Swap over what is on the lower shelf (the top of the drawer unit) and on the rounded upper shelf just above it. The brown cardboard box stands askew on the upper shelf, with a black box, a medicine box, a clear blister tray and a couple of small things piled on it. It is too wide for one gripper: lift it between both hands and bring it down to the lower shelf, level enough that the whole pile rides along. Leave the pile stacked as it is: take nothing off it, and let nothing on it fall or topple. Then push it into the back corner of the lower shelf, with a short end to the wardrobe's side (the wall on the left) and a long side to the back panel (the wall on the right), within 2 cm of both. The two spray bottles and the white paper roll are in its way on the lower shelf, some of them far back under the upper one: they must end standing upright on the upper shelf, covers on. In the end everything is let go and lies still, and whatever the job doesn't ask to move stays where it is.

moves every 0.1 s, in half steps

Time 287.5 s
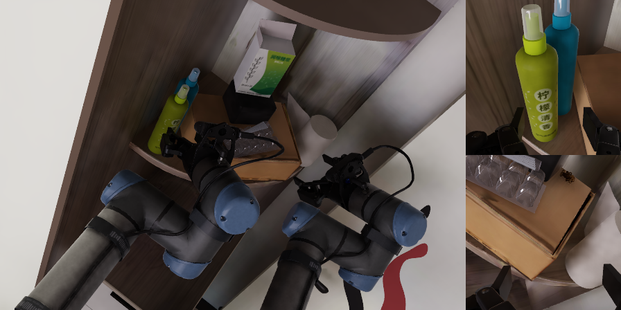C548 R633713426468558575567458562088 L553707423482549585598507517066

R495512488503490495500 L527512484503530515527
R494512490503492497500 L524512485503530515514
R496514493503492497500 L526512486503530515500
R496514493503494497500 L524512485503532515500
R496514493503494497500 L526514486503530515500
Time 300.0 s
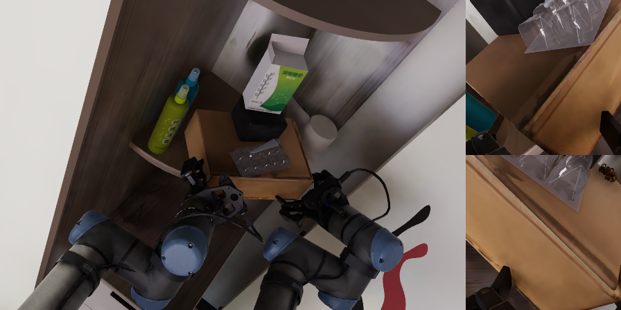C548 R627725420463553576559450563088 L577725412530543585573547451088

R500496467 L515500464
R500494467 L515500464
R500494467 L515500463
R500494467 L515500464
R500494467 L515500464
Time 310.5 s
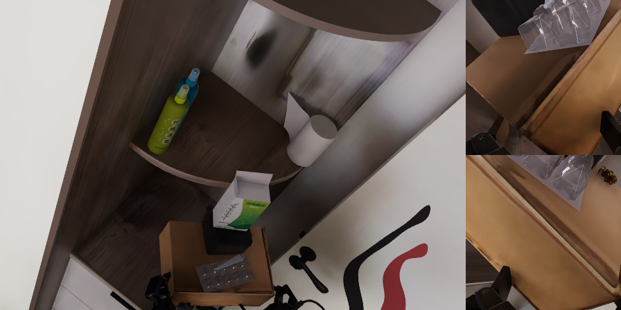C548 R630788376468549581563447557088 L580787371535539585570549448088

R498528501 L511532498
R498528501 L511532498
R498518501 L509520496
R498518501 L511518498
R499520504503498503500 L513522499502502499500
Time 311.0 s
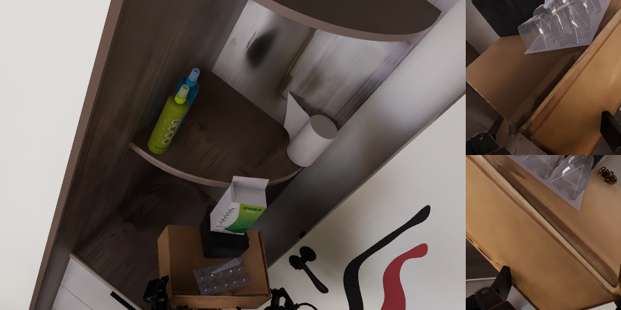C548 R631794377468549581563447557088 L580793372535539585570550448088

R501530504 L514530501
R501530504 L515530499
R501528502 L514530501
R501528502 L512530501
R501528502 L512530501
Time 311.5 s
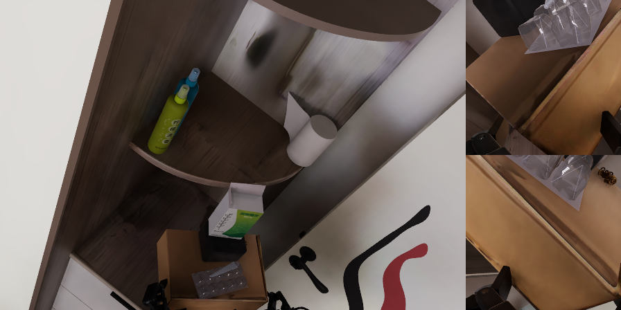C548 R632802377468548581563447557088 L582801372535538585570550449088

R501528504502500500500 L512528501500504500500
R501528504 L514528501
R501530502 L514528501
R501530502 L514530501
R501530502 L516530502
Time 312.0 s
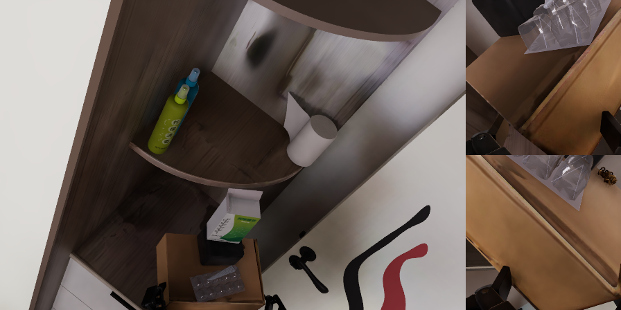C548 R633809378468548582563447556088 L583808373536539585569550448088

R503528505 L516528502
R501530504 L516528502502504499500
R501528504 L516528502
R501528502502500500500 L514528501
R501528502 L516528504
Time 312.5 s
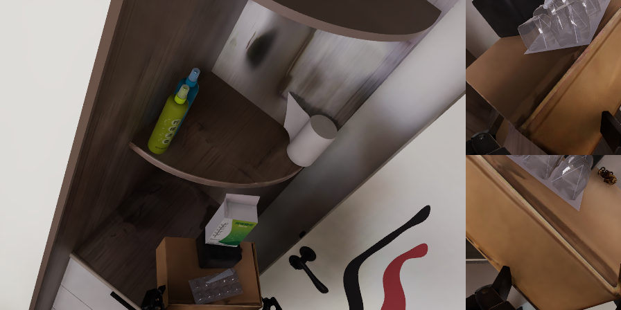C548 R635816379469548582563446555088 L584815374536538585569550448088

R501528504 L516528504
R503530505 L515528506
R501530504 L516528504
R502530507 L515528506500504500500
R501528506501500502500 L515528506
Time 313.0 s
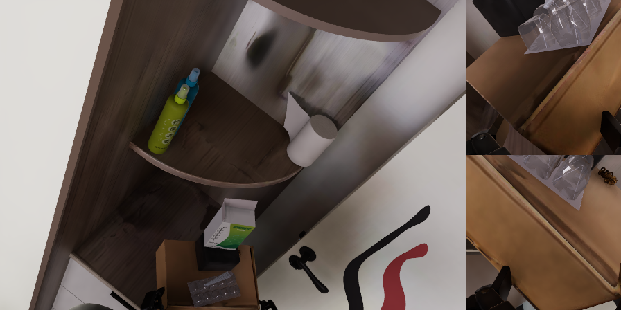C548 R636823380469548582564446555088 L586822376537538585569550448088

R502528507 L515528506
R501528506 L516528504
R499522514 L512522511
R497518522 L510518519
R494516525 L508516525
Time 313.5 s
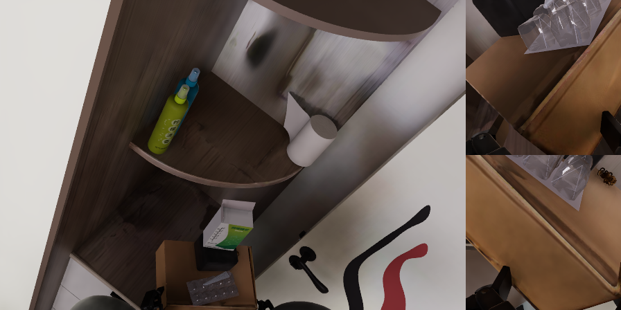C548 R637828383469547583564446555088 L587827379537538585569550448088

R494518525 L508516525500504500500
R494516525500500500500 L508516525
R495516528 L508516525
R494516523 L509514521
R494512525 L509510523500504498500
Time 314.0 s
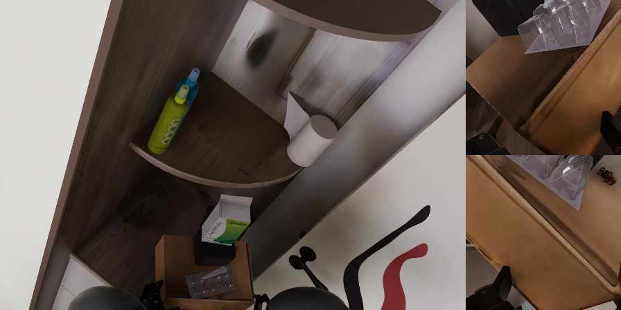C548 R637833389470548583565446554088 L587832385537538585568550447088

R491510529 L508508525
R492508533 L507506529
R490508531 L506506528
R490506531501500502500 L506506528502506500500
R490508531 L505508530
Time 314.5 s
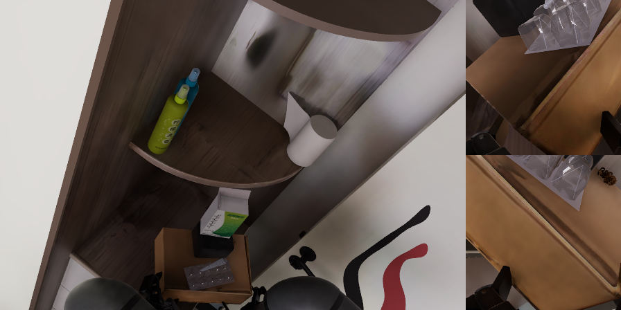C548 R637835396471547583565447554088 L586834392538538584568550447088

R490508531 L506508528
R490508531 L508508527
R490508531 L506506528
R490508531 L507508529
R490508531 L506508528
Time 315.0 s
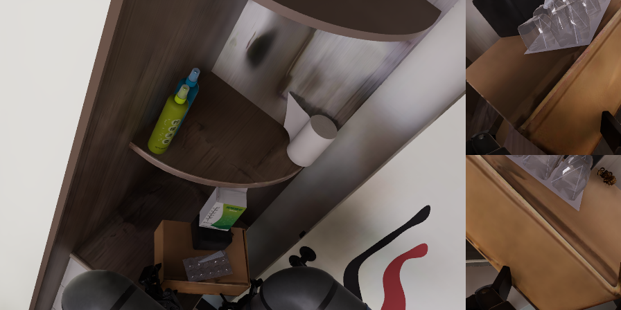C548 R636837402471547583566447553088 L586836399538538584568551447088

R490508531 L506508528
R490508531 L506508528
R490508531 L507508529
R490508531 L507508529
R490508531500500500500 L506506528
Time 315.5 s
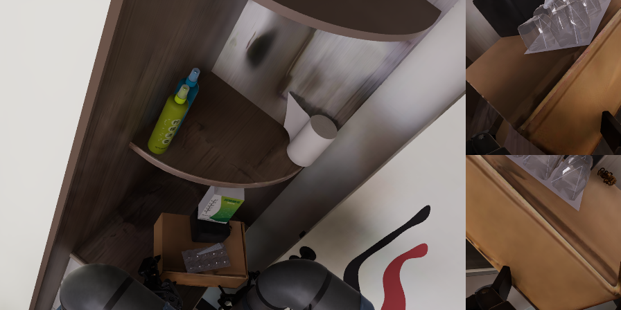C548 R636839409471547583566447553088 L585839406538538584568551447088

R489508530 L506506526500504498500
R489508530 L506506528
R490508531 L507508529
R490508533 L507508529
R490508533 L506508528
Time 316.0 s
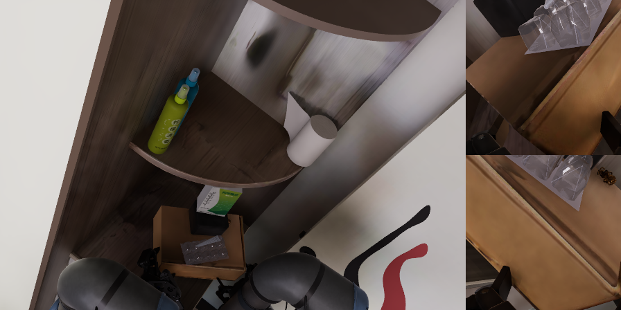C548 R635841416472548583566447553088 L584841414539537584568550446088

R489508530 L506508528500504500500
R489508530 L506506526
R489510530 L506508526
R489510530500498500500 L508508527498504500500
R490512531496500501500 L508510527494504499500
